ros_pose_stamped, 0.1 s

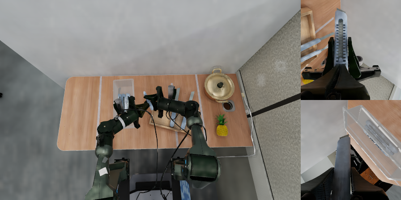R 318 12 184, 36 86 -36, -60 -8 -79, 23. L 279 15 215, 60 -71 -36, 59 9 80, 0. Camera 62 -3 931, 32 0 -95, -1 -100 0
right_pose: {position: {x: 0.3182, y: 0.0117, z: 0.1842}, orientation: {x: -0.732, y: 0.379, z: 0.044, w: 0.565}}
right_gripper: {position: 0.0234}
left_pose: {position: {x: 0.2790, y: 0.0152, z: 0.2150}, orientation: {x: 0.672, y: 0.479, z: 0.047, w: 0.563}}
left_gripper: {position: 0.0000}

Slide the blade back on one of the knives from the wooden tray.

right_gripper: {position: 0.0000}
left_pose: {position: {x: 0.2547, y: 0.0024, z: 0.2314}, orientation: {x: 0.680, y: 0.471, z: 0.032, w: 0.561}}
